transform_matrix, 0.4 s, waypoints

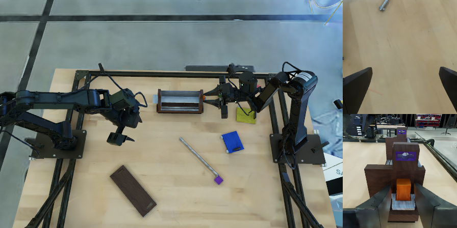R 205 -123 76, 1 98 -21, 100 0 4, 27. L 32 170 115, -14 -49 -86, -95 31 -2, 79. Camera -311 15 1023, 42 1 -91, 2 -100 0
right matrix: -0.038 0.999 0.011 0.205 0.209 -0.003 0.978 -0.123 0.977 0.039 -0.208 0.076; gripper: 0.027
left matrix: -0.271 -0.952 -0.142 0.032 -0.818 0.306 -0.488 0.170 0.508 -0.016 -0.861 0.115; gripper: 0.079

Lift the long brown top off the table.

right matrix: -0.042 0.999 0.009 0.207 0.204 -0.001 0.979 -0.145 0.978 0.043 -0.204 0.081; gripper: 0.028
left matrix: -0.439 -0.834 -0.336 -0.074 -0.646 0.552 -0.527 0.188 0.625 -0.014 -0.781 0.077; gripper: 0.080
